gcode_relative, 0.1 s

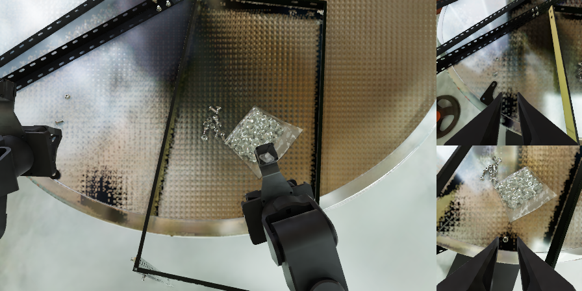R 410 -87 38, 53 19 -83, 34 -94 0, 32. L 478 271 103, 66 -1 -75, 0 -100 1, 26. Camera 264 -45 607, 38 7 -92, 6 -100 -5

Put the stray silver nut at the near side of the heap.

T1 G91 G1 X-0.3 Y1.8 Z-3.8
T2 G91 G1 X-0.1 Y0.3 Z0.1 A0.0 B0.0 C0.0 S27.7
